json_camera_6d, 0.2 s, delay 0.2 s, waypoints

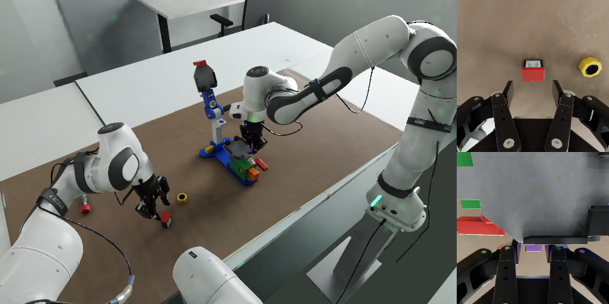R 95 -13 1122, 1 71 71, -59 -57 57, 32. L -219 194 926, 24 75 62, 35 -66 67, 58. Camera 868, 0 -71 -70
{"right": {"position": [0.095, -0.013, 1.122], "rotation": [-0.804, 0.424, -0.416, -0.594, -0.567, 0.570], "gripper": 0.032}, "left": {"position": [-0.219, 0.194, 0.926], "rotation": [-0.907, -0.059, 0.417, 0.349, -0.660, 0.665], "gripper": 0.058}}

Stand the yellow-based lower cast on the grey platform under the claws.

{"right": {"position": [0.096, -0.033, 1.102], "rotation": [-0.802, 0.423, -0.422, -0.598, -0.562, 0.572], "gripper": 0.032}, "left": {"position": [-0.219, 0.194, 0.926], "rotation": [-0.904, -0.069, 0.423, 0.360, -0.656, 0.663], "gripper": 0.058}}
